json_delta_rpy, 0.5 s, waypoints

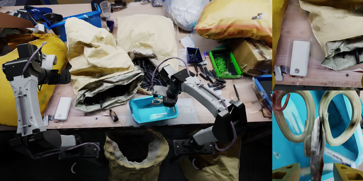R 224 -178 134, 6 9 -99, 97 -26 3, 34. L 271 362 304, 44 1 -90, 3 -100 0, 94. Camera -163 -10 926, 50 0 -87, -3 -100 -2

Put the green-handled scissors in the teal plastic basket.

{"right": {"position": {"x": 0.8, "y": 26.6, "z": 6.5}, "rotation": {"roll": 0.6, "pitch": 0.2, "yaw": 11.4}, "grip": 0.00}}
